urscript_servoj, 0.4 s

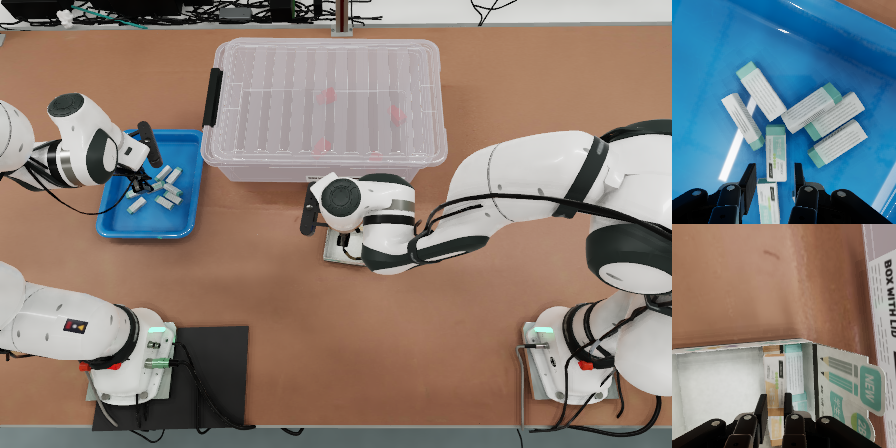R joints 57 26 8 -119 -28 144 8, 279 1 66, 23 -5 -97, 96 -17 24, 18. L joints -11 6 13 -155 -3 161 71, 406 554 43, 0 0 -100, -91 -41 0, 35. Camera -82 21 1040, 35 1 -94, 0 -100 -1
servoj([0.9925, 0.4466, 0.1430, -2.0710, -0.4961, 2.5117, 0.1408]) # right
rq_move(204) # right
servoj([-0.1974, 0.1021, 0.2248, -2.7029, -0.0464, 2.8143, 1.2409]) # left
rq_move(154) # left

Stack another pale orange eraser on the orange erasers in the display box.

servoj([0.9861, 0.4770, 0.1432, -2.0695, -0.5142, 2.5580, 0.1235]) # right
rq_move(255) # right
servoj([-0.1951, 0.1361, 0.2140, -2.6988, -0.0756, 2.8442, 1.2463]) # left
rq_move(156) # left
